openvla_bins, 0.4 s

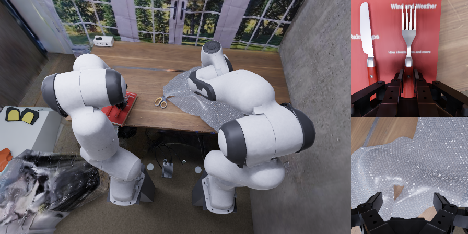R 194 -186 1062, 16 26 95, 36 88 -31, 80. L -344 -61 1201, -1 47 88, 95 28 -14, 15. Camera 1095, 1 -47 -88

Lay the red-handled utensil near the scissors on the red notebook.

128 128 128 128 128 128 242 128 129 129 128 128 128 105
